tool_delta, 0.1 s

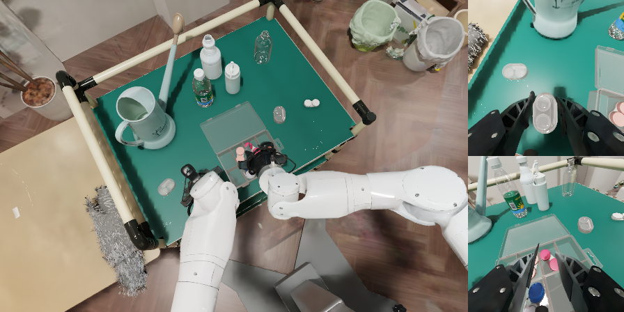R 54 865 290, -23 66 72, 97 15 18, 38. L -126 880 172, -30 90 31, 70 -2 71, 39. Camera 940, -1 96 28, 100 1 0

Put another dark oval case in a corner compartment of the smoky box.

R528537507500498494499 L510553472490525514461
